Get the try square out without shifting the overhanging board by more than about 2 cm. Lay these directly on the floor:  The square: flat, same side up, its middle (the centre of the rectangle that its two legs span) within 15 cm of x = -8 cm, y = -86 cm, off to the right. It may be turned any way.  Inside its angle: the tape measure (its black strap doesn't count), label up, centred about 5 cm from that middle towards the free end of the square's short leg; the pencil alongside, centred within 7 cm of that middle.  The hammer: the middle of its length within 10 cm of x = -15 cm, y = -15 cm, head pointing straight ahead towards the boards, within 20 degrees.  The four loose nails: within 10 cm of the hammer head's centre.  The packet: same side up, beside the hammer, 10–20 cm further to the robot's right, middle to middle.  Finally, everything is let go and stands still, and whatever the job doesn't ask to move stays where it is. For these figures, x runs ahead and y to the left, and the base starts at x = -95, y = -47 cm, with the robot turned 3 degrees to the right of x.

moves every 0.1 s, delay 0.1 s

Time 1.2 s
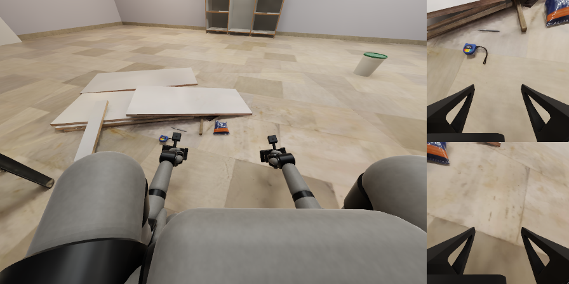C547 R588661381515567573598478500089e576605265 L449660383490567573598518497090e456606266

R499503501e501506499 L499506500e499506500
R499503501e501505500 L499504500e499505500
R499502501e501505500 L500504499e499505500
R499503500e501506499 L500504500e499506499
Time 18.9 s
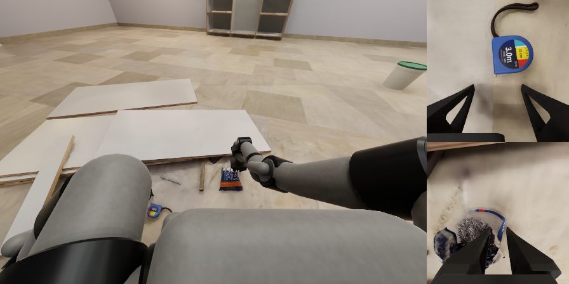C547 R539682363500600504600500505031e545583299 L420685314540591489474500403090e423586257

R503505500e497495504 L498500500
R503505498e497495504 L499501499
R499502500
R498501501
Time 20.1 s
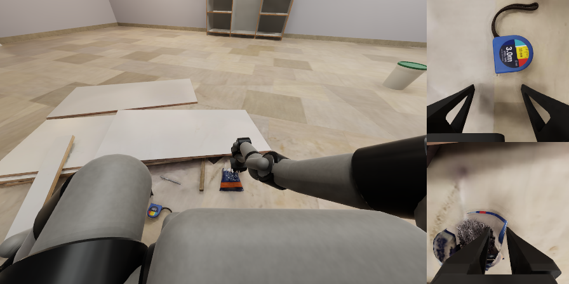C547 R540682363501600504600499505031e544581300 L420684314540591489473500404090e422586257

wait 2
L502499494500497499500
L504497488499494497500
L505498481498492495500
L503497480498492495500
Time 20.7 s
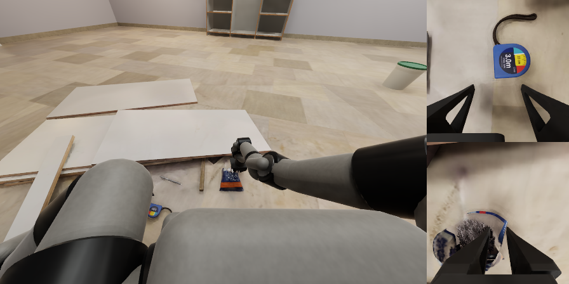C547 R540682363501600504600499505031e544581300 L422683312544590491479500402090e420585252

L508498482499493496500
L513500485499494497500
L518504489499496498500
L518507492
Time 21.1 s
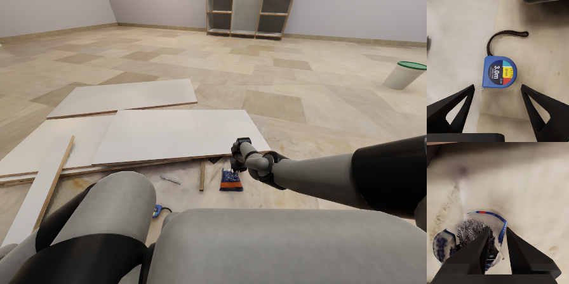C547 R540682363501600504600499505031e544581300 L426682306549587493488499401090e417582245

L518507497
L517506498
L510504499
L504504498
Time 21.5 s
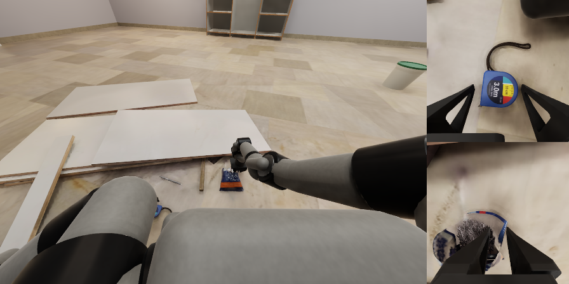C547 R540682363501600504600499505031e544581300 L433683305550586495490500400090e417582242

L499503499
L499502499
hold
L500502500
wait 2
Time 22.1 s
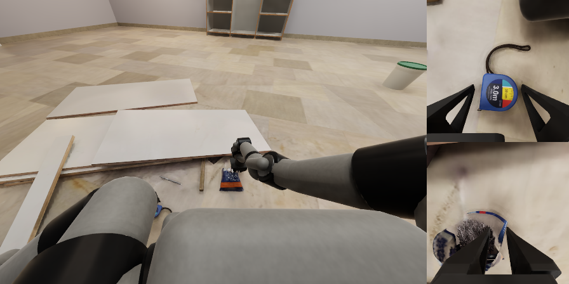C547 R540682363501600504600499505031e544581300 L434683305550586494489500401090e417583242

hold
hold
R500501500500503500469 L500501500501500500460
R500501499500505500469 L500501500501500500460
R501500499500506499483 L500501499500500500460
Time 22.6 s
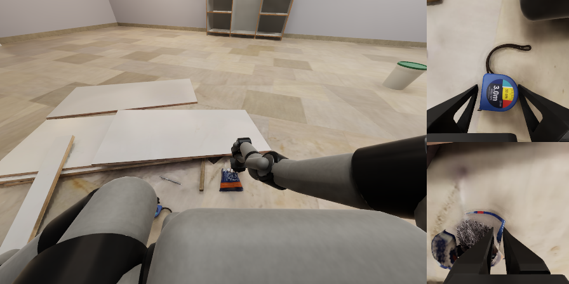C547 R540682362500600504600500503015e543581299 L434683305550586495490500401068e417582242

R501500499500506499488 L499501499500500500460
R500495498500507500488 L493493507500497500460
R500489497500508500488 L488485514500494500460
R497481493499505500490 L492475520500486500490
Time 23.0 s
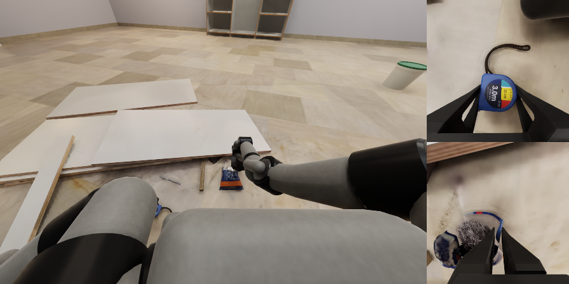C547 R541680364502600506600499493012e540584296 L432683305550586496492500400060e416581241

R493475490498501501490 L500469523500480500490
R494481491499493501491 L512468519500476500490
R498492489499487501491 L517474509498475500490
R504500483498481499491 L523477504498477500490
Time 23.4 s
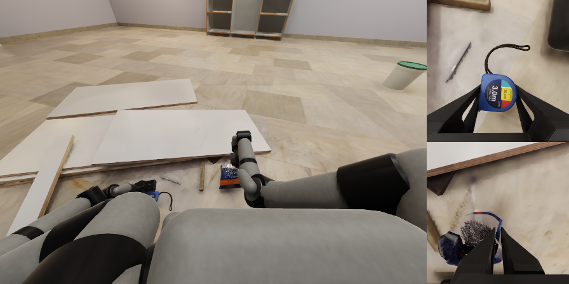C547 R538670363500600507600500498010e537593288 L432669317549586514524502403060e411572238

R508504477497478498491 L524482501497477500490
R507505477498475498492 L521489497497481498490
R507503480499475498492 L514490501499486497490e514522476
R510501484499475497492 L504491506501492499490e512520484
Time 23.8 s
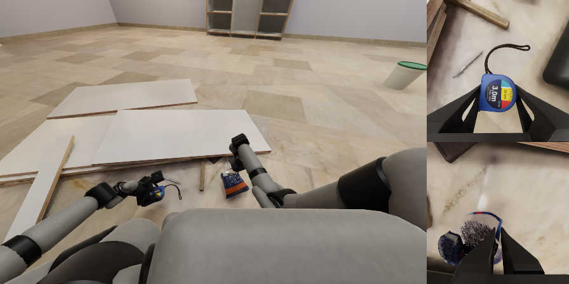C547 R537671355498600505595500531010e553599282 L441661318543587524549499413060e412572230

R509498487500474497492e550488504 L501493508502497500490
R507498488501474498492 L502496505
R509498490501474498492 L501498502
R508499489501474498492 L501499502e507511494
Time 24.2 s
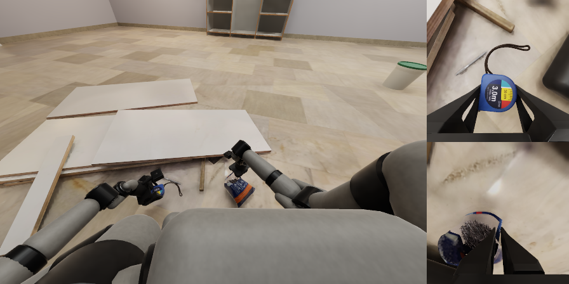C547 R537671348498600504574499567010e572595282 L441660319542587527554500416060e415576226

R505498489501474498492 L501499502e509513493
R504498488500474499492 L502498502
R504498488500474499492 L501498502
R505497489501475499492
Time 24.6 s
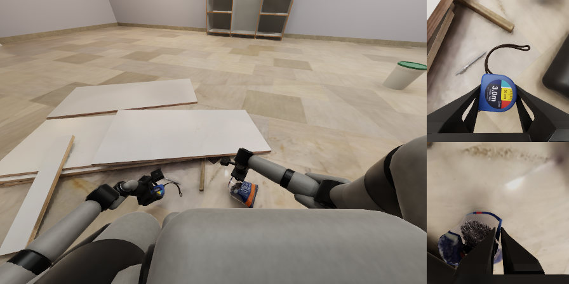C547 R536671343497600503548499588010e582588283 L441660319542587527554500416060e416578225

R504497488501474499492
R504498489501475499492e517475507 Le508512495
R505498491501476498492 Le509513494
R505497496501482498492
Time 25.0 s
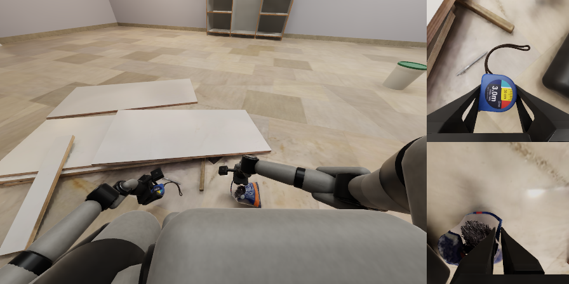C547 R534671336495600502513498599010e589579285 L441659320542587527554500416060e417580224

R506498497501488499492
R506499499501494499492
R506500500
hold
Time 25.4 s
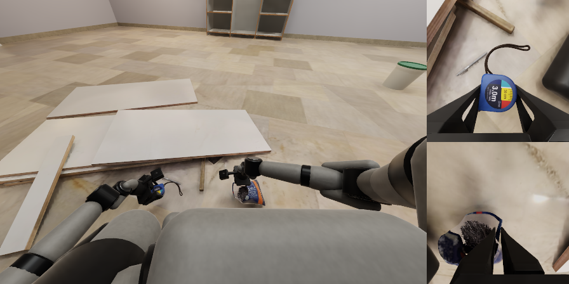C547 R536671335496600502498498600010e591575286 L441659320542587527554500416060e418581224

hold
hold
hold
hold
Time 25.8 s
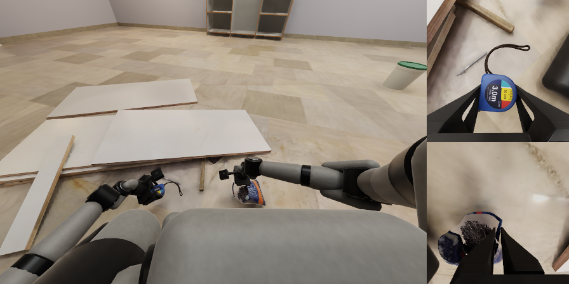C547 R536670335496600502498498600010e591575286 L441659319542587527554500416060e418581223

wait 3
B502505500
B502510500
B503515500
B503518500
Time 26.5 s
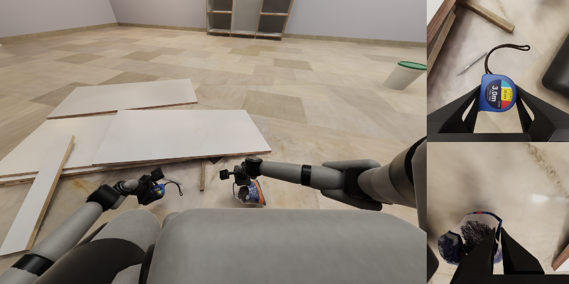C547 R536670335496600502498497600010e592574286 L441659319542587527554500416060e418581223

B504519500
B504519500
B504519500
B504518500
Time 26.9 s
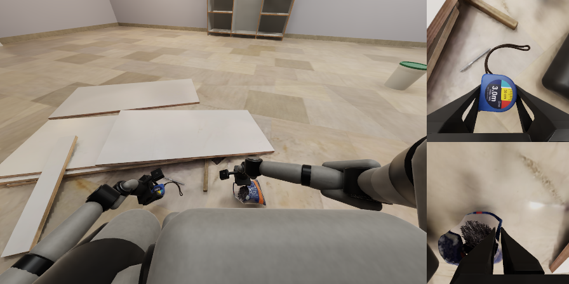C547 R536670335496600502498497600010e592574286 L441659319542587527554500416060e419581223

B504518500
B504518500
B503519500
B503519500
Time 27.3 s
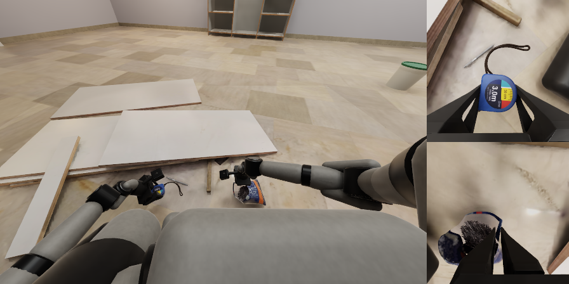C547 R536670335496600502498497600010e592574286 L441659319542587527554500416060e419581223

B503519500
B504519500
B504519500
B504519500
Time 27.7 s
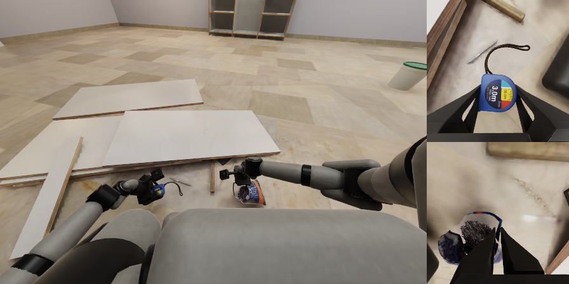C547 R536670335496600502498497600010e592574286 L441659319542587527554500416060e419581223

B504519500
B504519500
B504519500
B503519500
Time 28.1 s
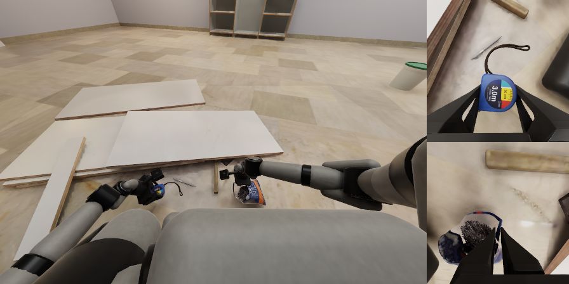C547 R536670335496600502498497600010e592574286 L441659319542587527554500416060e419581223

B503519500
B503519500
B504519500
B504519500
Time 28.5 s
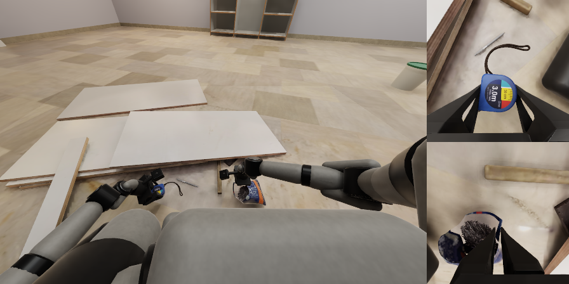C547 R536670335496600502498497600010e592574286 L441659319542587527554500416060e419581223

B504519500
B504519500
B504519500
B504519500
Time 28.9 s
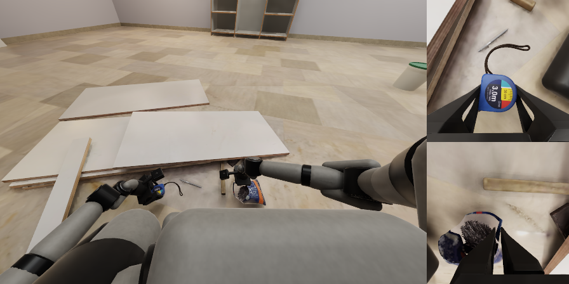C547 R536670335496600502498497600010e592574286 L441659319542587527554500416060e419581223

B504519500
B503519500
B503519500
B503519500
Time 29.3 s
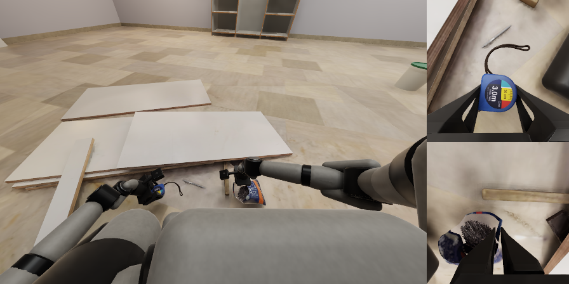C547 R536670335496600502498497600010e592574286 L441659319542587527554500416060e419581223

B504519500
B504519500
B504519500
B504519500
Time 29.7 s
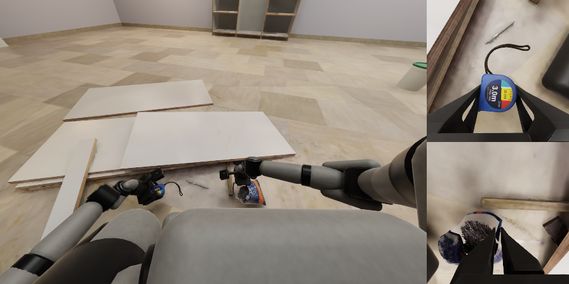C547 R536670335496600502498497600010e592574286 L441659319542587527554500416060e419581223

B504518500
B504518500
B504518500
B503519500
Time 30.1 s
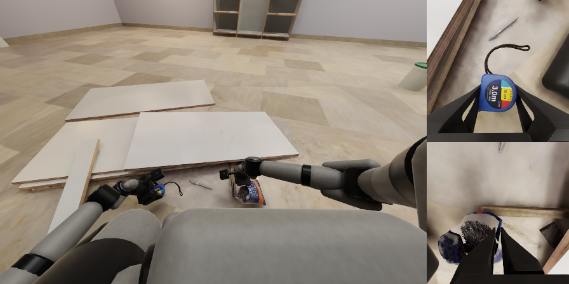C547 R536670335496600502498497600010e592574286 L441659319542587527554500416060e419581223

B503519500
B503519500
B504519500
B504519500
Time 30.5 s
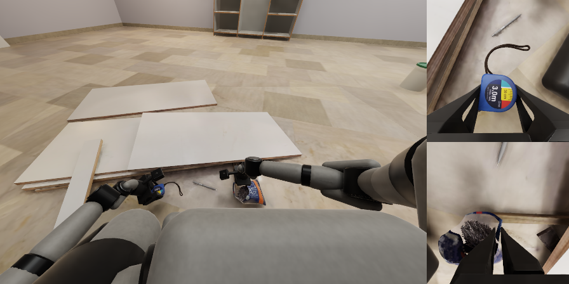C547 R536670335496600502498497600010e592574286 L441659319542587527554500416060e419581223

B504519500
B504519500
B504519500
B504519500
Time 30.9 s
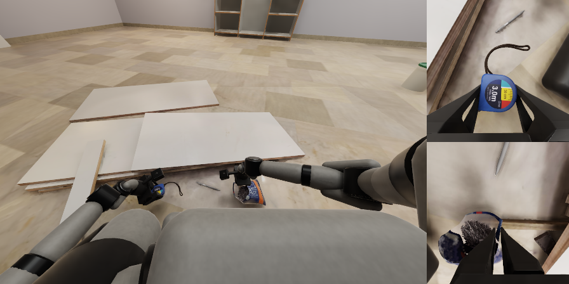C547 R536670335496600502498497600010e592574286 L441659319542587527554500416060e419581223

B503519500
B503519500
B503519500
B504519500
